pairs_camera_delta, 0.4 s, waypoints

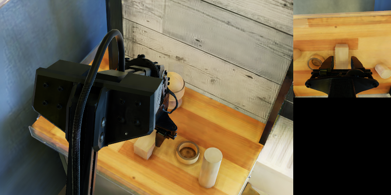R 7 62 757, 0 59 81, -83 -45 33, 41. Camera 681, 0 -60 -80

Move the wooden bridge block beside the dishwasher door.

position x=-2 y=+13 z=+13 rotation rx=-0.4 ry=-0.7 rz=-0.1 grip=+1
